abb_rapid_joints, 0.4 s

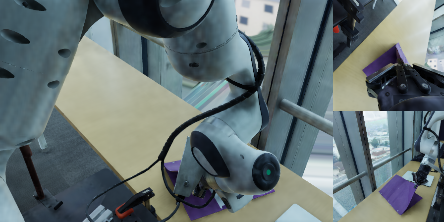R joints 0 34 0 -130 86 135 -33, 493 126 125, 15 70 -69, 67 44 59, 2. Camera 46 -318 797, 50 63 -59, 78 -62 0
MoveAbsJ [0.4,33.9,-0.4,-129.9,85.7,135.4,-32.8], vmax, fine, tool0;
g_MoveTo 2.2;

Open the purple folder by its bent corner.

MoveAbsJ [6.2,28.2,-0.1,-132.1,81.1,143.6,-24.8], vmax, fine, tool0;
g_MoveTo 0.3;
